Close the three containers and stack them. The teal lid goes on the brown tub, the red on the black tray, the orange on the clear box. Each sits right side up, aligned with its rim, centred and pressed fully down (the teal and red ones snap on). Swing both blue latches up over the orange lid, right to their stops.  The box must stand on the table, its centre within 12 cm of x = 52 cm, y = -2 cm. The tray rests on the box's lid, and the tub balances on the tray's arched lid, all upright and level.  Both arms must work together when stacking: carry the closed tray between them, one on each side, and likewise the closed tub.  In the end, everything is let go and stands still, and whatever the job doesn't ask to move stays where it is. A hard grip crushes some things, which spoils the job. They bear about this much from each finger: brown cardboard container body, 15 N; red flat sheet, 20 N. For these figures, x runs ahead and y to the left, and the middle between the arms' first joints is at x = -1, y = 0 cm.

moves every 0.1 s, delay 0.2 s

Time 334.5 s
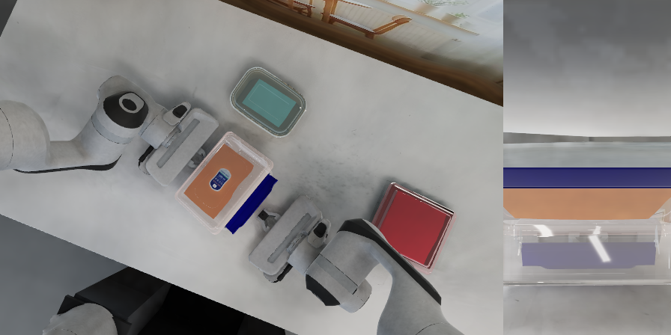C585 R504735245427526563565499576000e560614172 L472736272575525438564500577000e387627249

R502498498 L500494501502503501500
R502499499 L500494500
R502499499 L500494500
R502499499 L500494500
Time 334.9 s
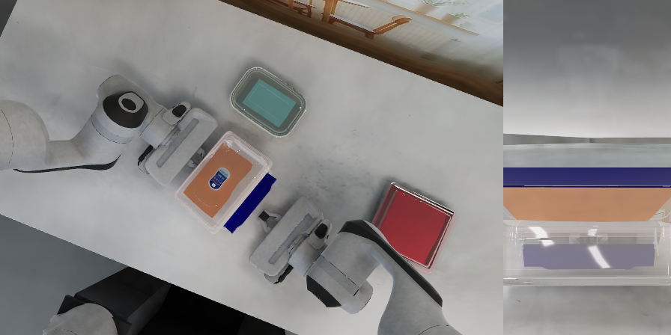C585 R504735245427527563565499576000e559613171 L472736272574526438564500577000e387627249

R502499499 L500494500
R502499499 L500494500
R502499500 L501494500
L502494500
L502494500
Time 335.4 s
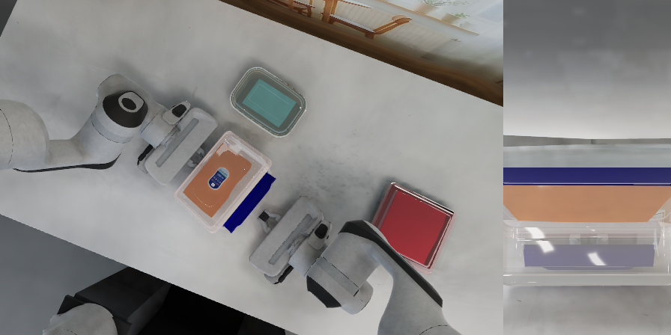C585 R504735245427527563565498576000e559613171 L472736273574526438565500576000e387627249

L502494500
L502494500
L502494500
L501495500
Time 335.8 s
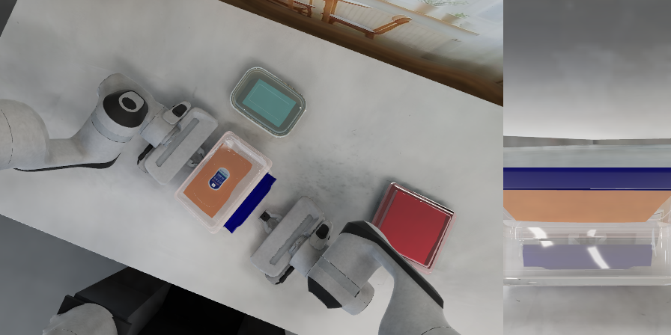C585 R505734245427527563565499576000e559612171 L472736272573526437565499576000e387627249

L500496500
L499497500
hold
hold
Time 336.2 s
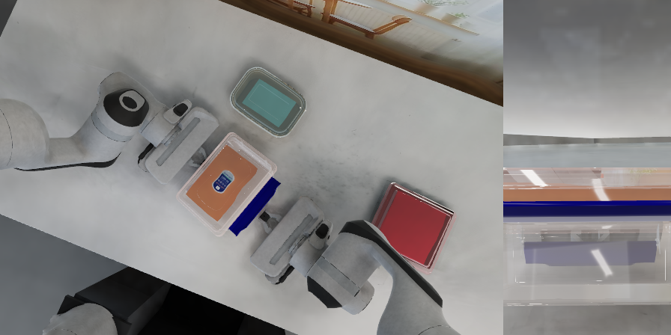C585 R504734245427527562565500576000e558612172 L473734273573526437566499575000e387626249

R504501498499500499500 L497501500
R506501496 L494502502
R508501494 L492502504
R508500493 L490502506
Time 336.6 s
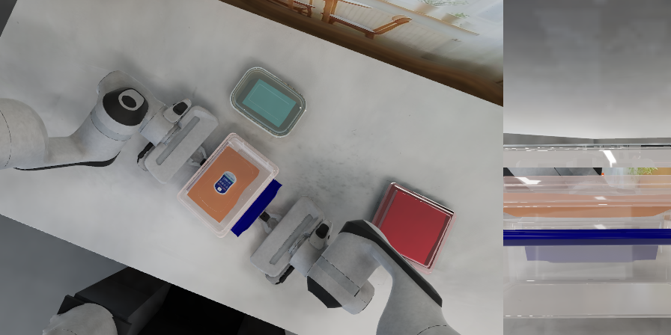C585 R505735245427528562565500576000e558611172 L472734273573527437566499575000e387626249

R507500492 L489502507500499501500
R507499492 L488502508
R507499491500501499500 L488502509
R506498493 L490502508
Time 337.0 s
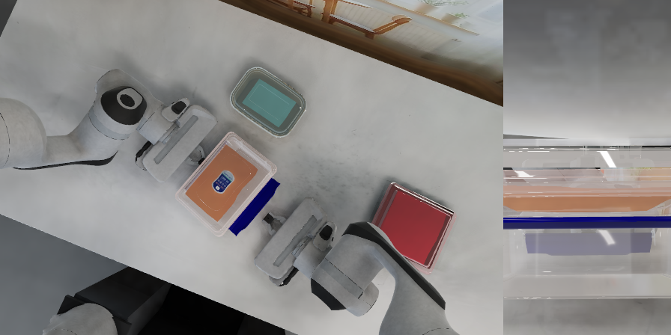C585 R507735243427529562564500576000e558611171 L471734274573528437566500575000e387625249

R504498494 L492501506
R503498496 L496500504
R502498497 L498500502
R502498497 L498500502
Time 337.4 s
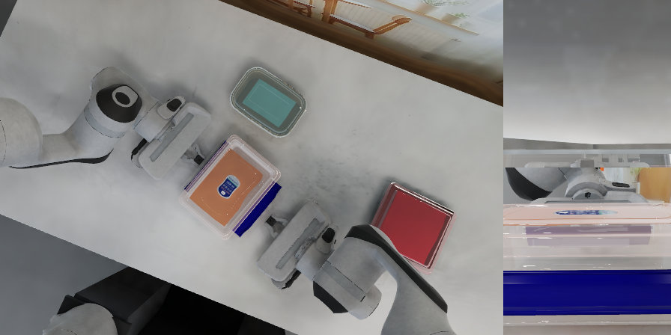C585 R508735242427530562565499576000e557610170 L469735275573529438565500576000e386625248

R502499497 L499500502
R502499497 L499499502
R501499498 L499499502
R501499498 L499500502
R501499498 L499500502
R501499498 L499500502
R501499498 L499500502
R501499498 L499500502
R501499499 L499500502
L499500502
hold
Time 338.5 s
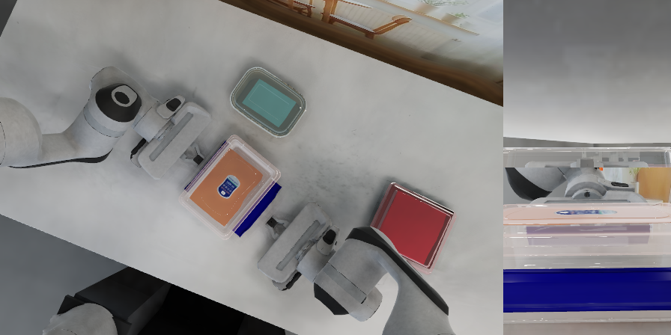C585 R509735241428530562565500576000e558609170 L468734276573529437565500576000e386625248

R498499501
R498499501
R498499501
hold
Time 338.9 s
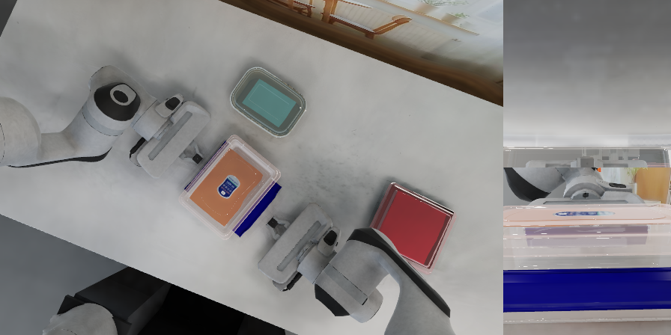C585 R509735241428530563566500576000e558609169 L468734276573528437565500576000e386625248

hold
hold
hold
hold
hold
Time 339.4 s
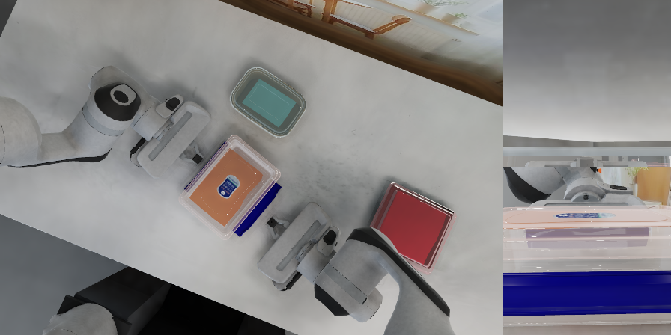C585 R509734241428529563565500576000e558609169 L468734276573528437565500576000e386626248

hold
hold
R497504502499499500500 L500504500502500501500
R493506505 L501508501
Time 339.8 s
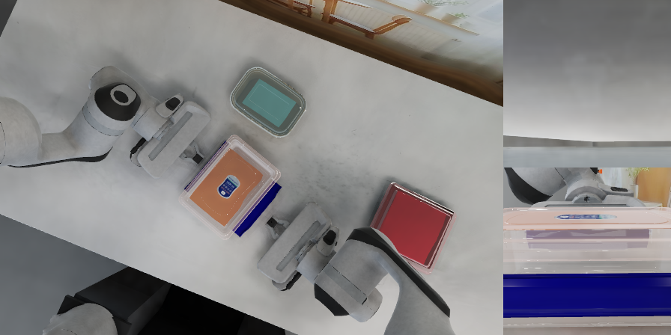C585 R509734241428529563565499576000e558609169 L468735276573528437565500576000e386626249

R490508508499499499500 L502511500502500502500
R487510511 L503513499503500502500
R486511512 L504513498503500502500
R487512515 L506511497503500502500
R491512514 L506509498503501502500
